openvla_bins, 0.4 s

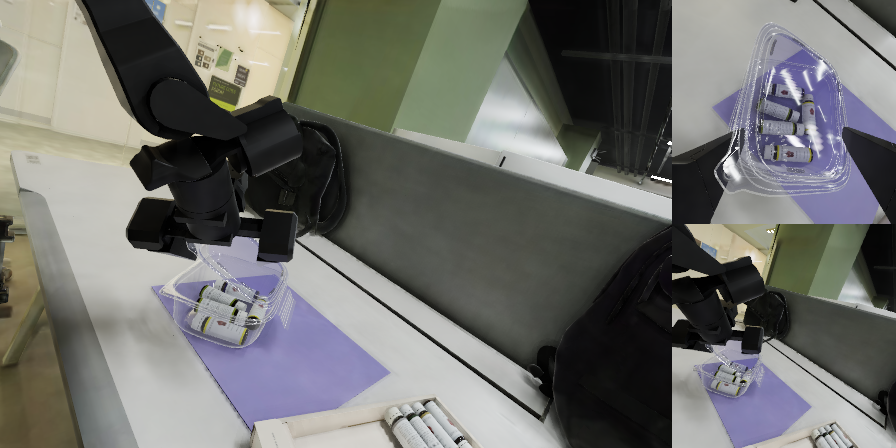R -150 46 450, -11 55 83, 99 10 7, 86. Camera 318, 34 -91 -23

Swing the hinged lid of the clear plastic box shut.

104 103 131 134 87 100 255
